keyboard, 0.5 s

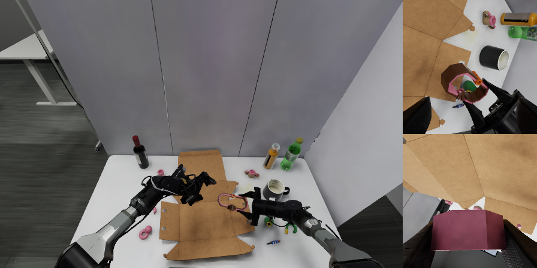R 176 785 369, -67 61 43, -20 41 -89, 55. L 24 678 377, 65 69 32, 59 -73 36, 79. Camera 945, 1 71 71, 100 -1 0

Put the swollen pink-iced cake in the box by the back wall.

R> a41 f29 s6 k7 q7 x6 L> a61 f7 s11 i4 j7
